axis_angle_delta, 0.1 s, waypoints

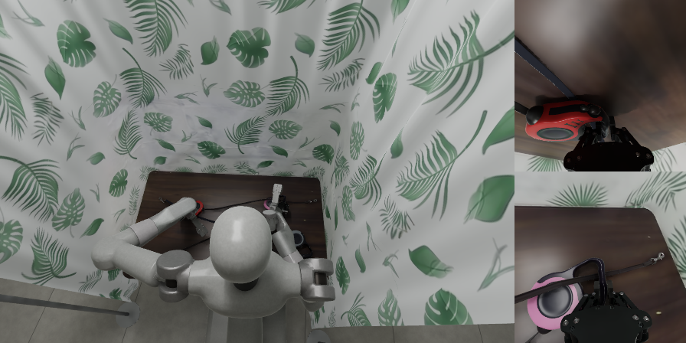R 448 -177 46, 64 -34 -69, -19 -94 28, 12. L 377 345 21, 22 25 -94, -75 67 0, 13. Camera -143 -15 1388, 51 -1 -86, 2 -100 2

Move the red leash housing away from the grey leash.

right position: 0.6 1.4 2.4; rotation: -0.83 0.05 0.55 9.6; gripper: 0.0
left position: 0.0 1.5 2.0; rotation: -0.76 0.64 0.10 15.8; gripper: 0.0
